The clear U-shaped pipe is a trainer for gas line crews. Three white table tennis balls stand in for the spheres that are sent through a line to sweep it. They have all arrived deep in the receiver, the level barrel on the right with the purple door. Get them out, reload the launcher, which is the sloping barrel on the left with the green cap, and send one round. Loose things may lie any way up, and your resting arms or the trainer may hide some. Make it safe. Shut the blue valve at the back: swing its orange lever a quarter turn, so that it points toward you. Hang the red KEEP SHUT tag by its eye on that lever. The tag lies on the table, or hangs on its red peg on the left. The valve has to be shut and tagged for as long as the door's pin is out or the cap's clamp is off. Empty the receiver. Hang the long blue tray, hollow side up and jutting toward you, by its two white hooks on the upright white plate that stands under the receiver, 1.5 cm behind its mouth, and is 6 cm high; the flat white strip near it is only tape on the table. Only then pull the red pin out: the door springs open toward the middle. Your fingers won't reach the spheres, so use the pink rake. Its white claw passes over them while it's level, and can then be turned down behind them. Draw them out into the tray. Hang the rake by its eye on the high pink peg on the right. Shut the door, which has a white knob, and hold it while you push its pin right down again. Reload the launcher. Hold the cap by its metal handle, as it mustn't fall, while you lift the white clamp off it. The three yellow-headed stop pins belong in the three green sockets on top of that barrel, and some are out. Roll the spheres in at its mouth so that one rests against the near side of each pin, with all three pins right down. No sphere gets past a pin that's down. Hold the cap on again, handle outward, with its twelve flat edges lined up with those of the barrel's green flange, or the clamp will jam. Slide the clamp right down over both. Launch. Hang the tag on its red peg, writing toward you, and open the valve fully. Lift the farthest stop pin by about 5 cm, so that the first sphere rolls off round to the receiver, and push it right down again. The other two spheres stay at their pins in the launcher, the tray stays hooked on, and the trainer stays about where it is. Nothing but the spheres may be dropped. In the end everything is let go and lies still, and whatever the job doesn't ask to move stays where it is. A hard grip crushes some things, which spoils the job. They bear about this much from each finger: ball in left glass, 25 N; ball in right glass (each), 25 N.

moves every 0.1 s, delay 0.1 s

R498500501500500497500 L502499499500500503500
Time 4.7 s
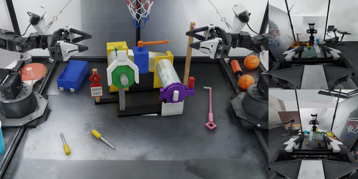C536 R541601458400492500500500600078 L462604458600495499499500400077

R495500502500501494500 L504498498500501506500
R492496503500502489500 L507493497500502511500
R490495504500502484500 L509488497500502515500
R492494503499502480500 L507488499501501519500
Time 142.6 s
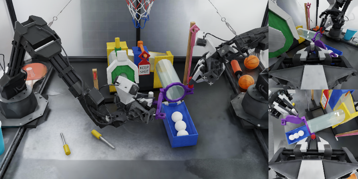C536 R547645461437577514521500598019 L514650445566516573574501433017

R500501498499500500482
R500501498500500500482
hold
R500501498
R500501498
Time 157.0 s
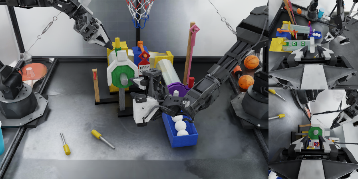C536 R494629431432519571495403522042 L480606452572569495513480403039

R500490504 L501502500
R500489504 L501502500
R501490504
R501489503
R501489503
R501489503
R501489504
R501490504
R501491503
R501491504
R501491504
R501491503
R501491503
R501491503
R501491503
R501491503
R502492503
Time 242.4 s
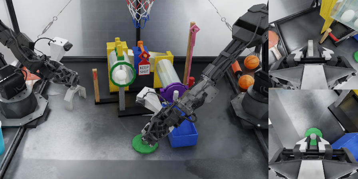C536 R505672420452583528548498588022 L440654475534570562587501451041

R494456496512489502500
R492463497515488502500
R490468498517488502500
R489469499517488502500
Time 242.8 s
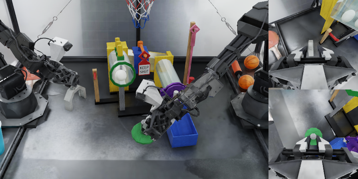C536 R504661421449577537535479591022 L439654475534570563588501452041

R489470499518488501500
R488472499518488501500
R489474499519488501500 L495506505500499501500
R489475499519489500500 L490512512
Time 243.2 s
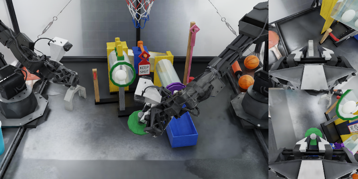C536 R501654422444570545524461589022 L439654475533570563588502452041

R489475499520489500500 L492516513500498501500
R489476500520490500500 L496516512
R489475499520491500500 L500514509
R489475499520491500500 L501512507
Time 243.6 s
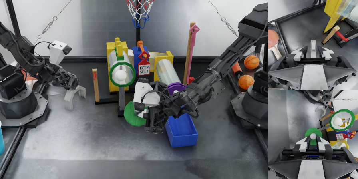C536 R498647424440559554512440579022 L437660479532571563588502453041

R489474500520492500500 L501507506
R489473499521492500500 L500503504
R489472499521493501500 L503498500500500500500
R489473499521493501500 L505495497499501499500
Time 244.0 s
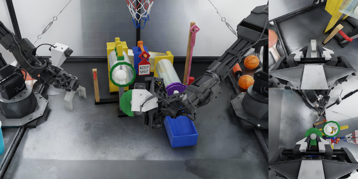C536 R495639425437545563502419559022 L437662480532571563588503452041

R489472499521494501500 L505495497
R489471499521495501500 L505496497
R489471500521496501500 L505497498
R490473501520497501500 L504497498
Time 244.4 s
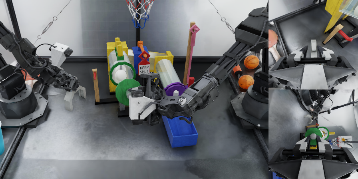C536 R492632427434529569497407536022 L437662479532571563588503452041

R492479500514498501500 L504496498
R493485504508498502500 L505496498499500498460
R494490507504499503500 L505497498499500498460
R495492509503499502500 L505496498499500498473
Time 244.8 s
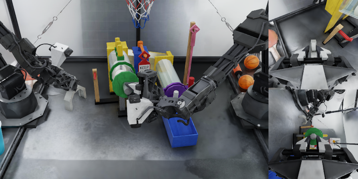C536 R490628427433521571496403525022 L437662479532571563588503452022

R496494510503499502500 L504497498500501499485
R497494508503499502500 L504497498500500499485
R497493508502499502500 L504497499500500499485
R497492508 L505496499
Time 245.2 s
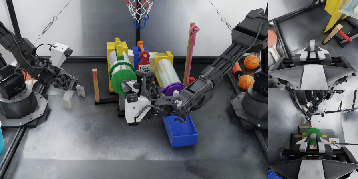C536 R489629431433519572496402522022 L437662479532571563588503452016

R498491506501499502500 L505496499
R499491503 L505496499
R499490501 L505496499
R500489500500499503500 L505496499
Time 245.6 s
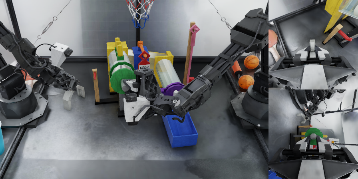C536 R488629433433519572495402521022 L437662479532571563588503452016

R500489500500499503500 L505496499
R500489500 L504497499
R500489500500499503500 L502498499
R500489500500499503500
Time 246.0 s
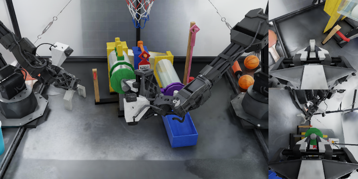C536 R488629433433518572495402520022 L438661479533571563588502452016

R500490500
R500490500
R500490500
R500490500
R500490500
R500493500
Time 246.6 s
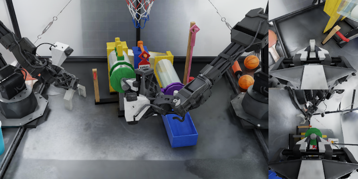C536 R488628433432517572496402520022 L438661479533570563588501452016

R500497500
hold
hold
hold
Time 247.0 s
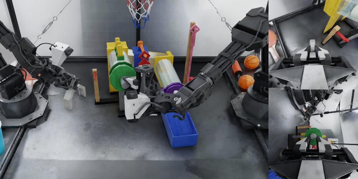C536 R488627433432517571497402520022 L438661479533570563588501452016

L501491497
L501482494
L503471490498501501490
L504465487496503502490
L504465488496502502490
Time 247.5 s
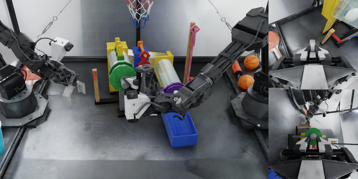C536 R488627433432517571497402520022 L439654477532571562587503451016

L504464487494504504490
L504463485492506505490
L505461485490506505490
L506460485490507504490
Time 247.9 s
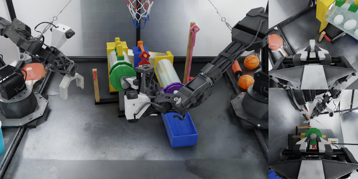C536 R488627433432517571497402520022 L440641472531578555583506445016

L506461485490507503490
L507461484490508502490
R499501505 L509461483490509501490
R499502510 L511461483491510499490
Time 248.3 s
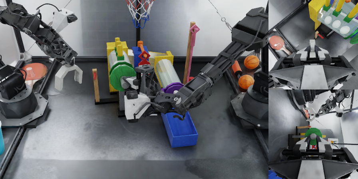C536 R488627433432517571497402520022 L442628466532585542576504435016

R498502513 L512461483491510498490
R498501514 L515462485492511497490
R498501513500500501500 L518462486492512496490
R499501510 L518466487493511496490
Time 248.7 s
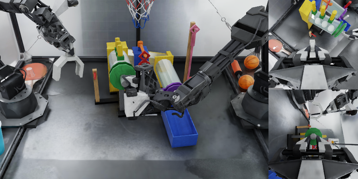C536 R488628437432517571497402520022 L446613459538588527564496423016

R499501506 L522467488494512494490
R500500502 L526467489494513493490
L525471492495511492490
R500501501 L528472495496510491490
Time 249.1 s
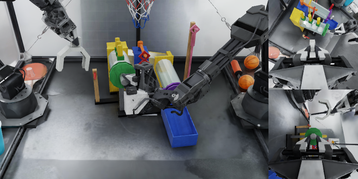C536 R488628438432516571498402520022 L452604456545588516552489415016

R500502501501500499500 L532472496497511490490
R499501501 L531474497497510490490
L534476500498510490490
L537476502499510489490
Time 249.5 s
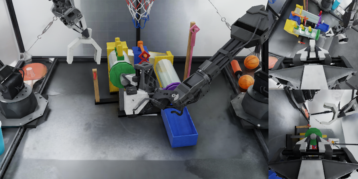C536 R488628438432516571498402520022 L464596454555584506536483408016

L538477503499510488490
L538480505499509488490
L536482506499507489490
L532485506500506490490
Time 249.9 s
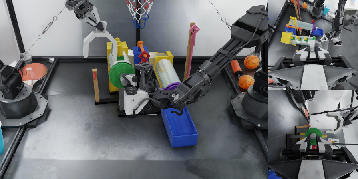C536 R488628438432516571498402520022 L475592455562578500524481405016

L526486505500505491490
L520487503499504492490
L515492502499502494490
L511496501499501494490
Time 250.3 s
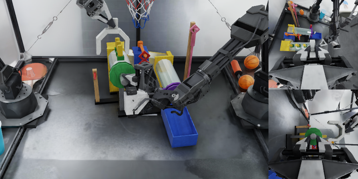C536 R488628438432516571497402520022 L483590456567574497516481403016

L509498501499501495490
L507501501499501496490
L506504500499501497490
L506505501500500497490
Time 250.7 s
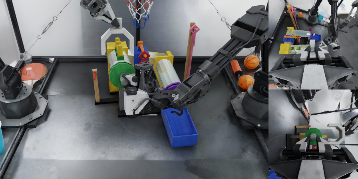C536 R488628438432516571497402520022 L486590456569572496514481403016

L506505501500500497490
L505503500
L503501500
hold
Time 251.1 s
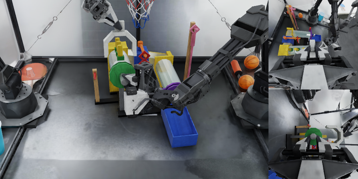C536 R488628438432516571497402520022 L488592456570571496513481403016

hold
hold
L498503498499500497490
L496507497498500497490
L496509495498500497490
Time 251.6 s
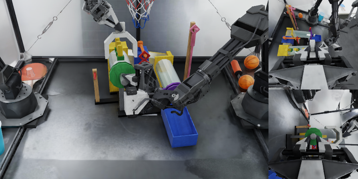C536 R488628438432516571497402520022 L488594456571571496513481403016

L498511495
L498507496
L499506495
L499504494
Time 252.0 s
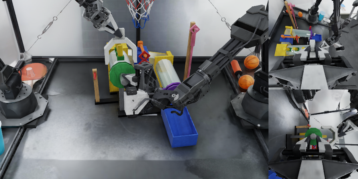C536 R488628438432516571497402520022 L487599456571570496513480403016

L499504494
L498500495
L498497496
L500497497
